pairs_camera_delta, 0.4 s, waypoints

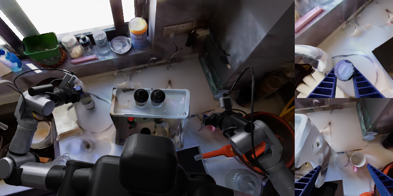R 318 72 946, -11 -26 96, 99 -12 8, 103. L -353 -38 1064, 34 -24 91, 85 49 -19, 32. Camera 1215, 2 -37 -93

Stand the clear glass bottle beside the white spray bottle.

L: position x=-28 y=+39 z=+4 rotation rx=+0.7 ry=-0.7 rz=-1.9 grip=-32
